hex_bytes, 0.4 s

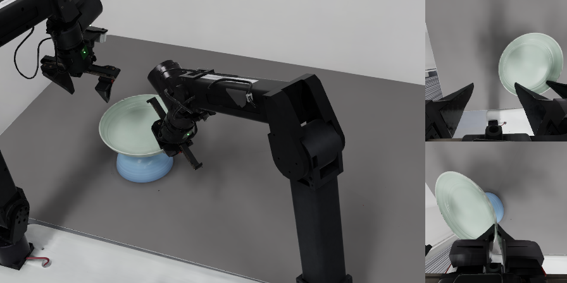R -101 693 743, -30 89 36, 55 46 -70, 4. L -267 614 834, 7 98 18, 93 0 -36, 84. Camera 803, 0 67 74, 100 0 0

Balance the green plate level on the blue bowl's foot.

7F884485279F7CD7F8FFF8008008007FA8037FF003
